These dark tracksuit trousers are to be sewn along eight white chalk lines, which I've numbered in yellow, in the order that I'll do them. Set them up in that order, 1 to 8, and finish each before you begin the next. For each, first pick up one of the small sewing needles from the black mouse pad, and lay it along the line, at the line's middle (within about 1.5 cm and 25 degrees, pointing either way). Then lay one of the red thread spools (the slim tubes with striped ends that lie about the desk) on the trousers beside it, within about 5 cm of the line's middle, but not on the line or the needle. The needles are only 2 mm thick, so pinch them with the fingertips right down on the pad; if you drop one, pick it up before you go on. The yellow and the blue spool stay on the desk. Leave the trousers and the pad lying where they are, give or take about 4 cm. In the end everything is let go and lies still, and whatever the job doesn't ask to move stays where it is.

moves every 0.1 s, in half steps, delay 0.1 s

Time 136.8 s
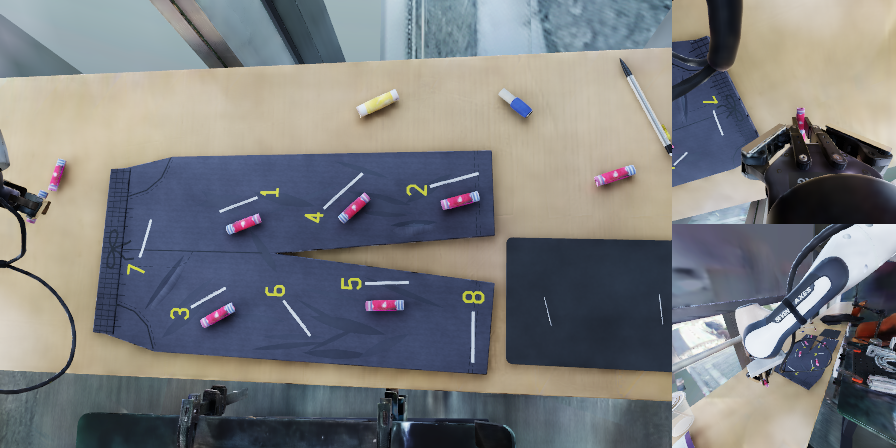C576 R351706297499600499407500536013e397590199

hold
hold
hold
R499502504
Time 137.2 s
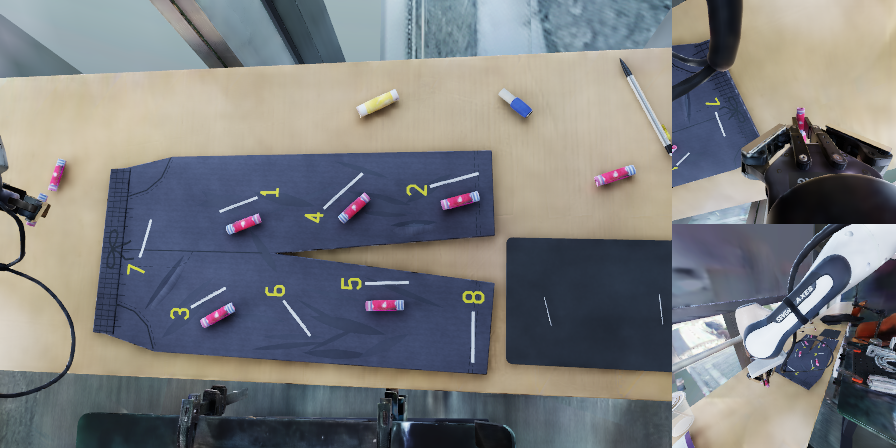C576 R351706297500600499407500536013e397588199

R499502504
R498502503
R498502503
R498502503
R498502503
R508490498502498501490
R520478492502494501490
R558468472502480501490
R593460452502468501490
R633458429500456500490
R660460408499448502490
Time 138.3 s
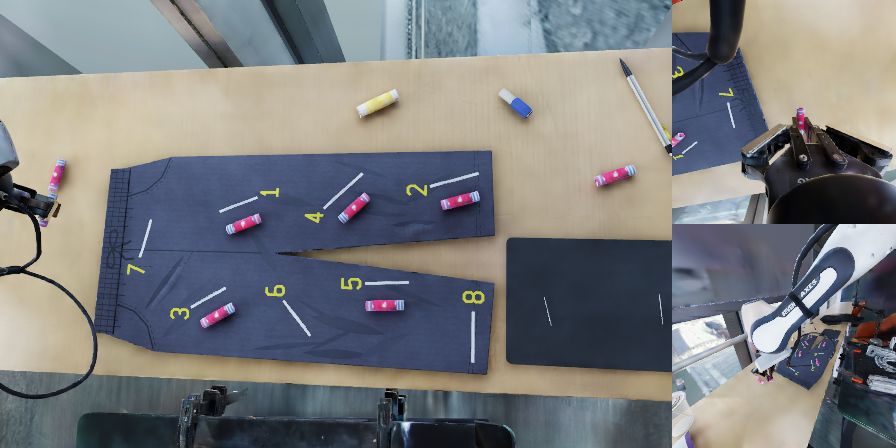C576 R359703295501600500404501526013e400582197

R675464392498444503490
R680470386499442504490
R678474382499440504490
R672478383501438506490
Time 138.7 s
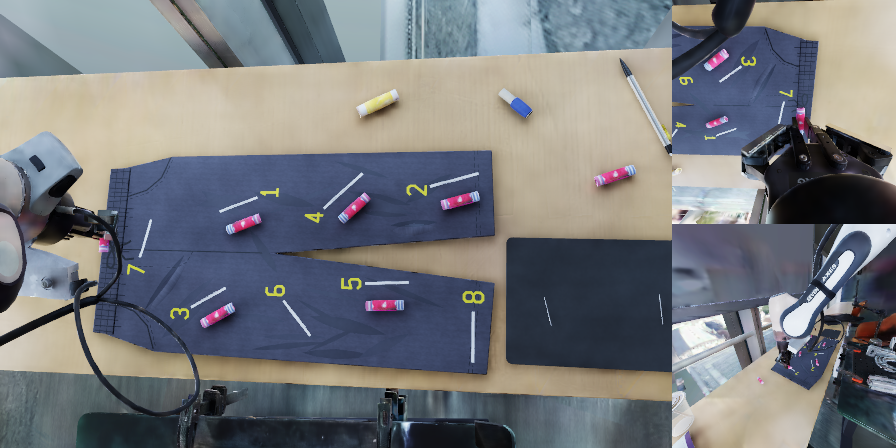C576 R385701284503600499400503499013e409566192

R667484387500438507490
R665488393501438506490
R665496400503440507490
R664502406504440505490
